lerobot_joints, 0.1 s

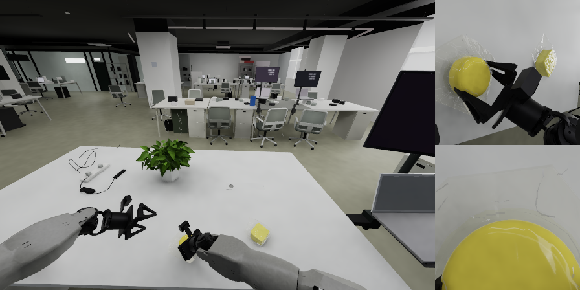R joints -42 -13 77 72 -55 -33 -14, 597 199 49, 46 50 -73, 74 -67 0, 71. L joints 26 75 -45 -97 133 40 -3, 572 342 246, 43 -69 -58, 11 -60 79, 89. Torso joints -237. Base. Camera 147 59 821, 89 0 -45, 0 -100 1
{"right_j1.pos": -42.3, "right_j2.pos": -12.9, "right_j3.pos": 77.3, "right_j4.pos": 72.5, "right_j5.pos": -55.3, "right_j6.pos": -33.2, "right_j7.pos": -13.7, "right_grip.pos": 79, "left_j1.pos": 25.6, "left_j2.pos": 74.7, "left_j3.pos": -45.3, "left_j4.pos": -96.7, "left_j5.pos": 132.8, "left_j6.pos": 40.3, "left_j7.pos": -3.4, "left_grip.pos": 99, "t1.pos": -237.0, "forward.pos": 0.0, "left.pos": 0.0, "turn_left.pos": 0.0}

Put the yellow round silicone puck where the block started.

{"right_j1.pos": -42.2, "right_j2.pos": -12.4, "right_j3.pos": 77.6, "right_j4.pos": 71.7, "right_j5.pos": -55.0, "right_j6.pos": -32.4, "right_j7.pos": -13.2, "right_grip.pos": 34, "left_j1.pos": 25.6, "left_j2.pos": 74.8, "left_j3.pos": -45.2, "left_j4.pos": -96.6, "left_j5.pos": 133.1, "left_j6.pos": 40.5, "left_j7.pos": -3.4, "left_grip.pos": 100, "t1.pos": -237.0, "forward.pos": 0.0, "left.pos": 0.0, "turn_left.pos": 0.0}
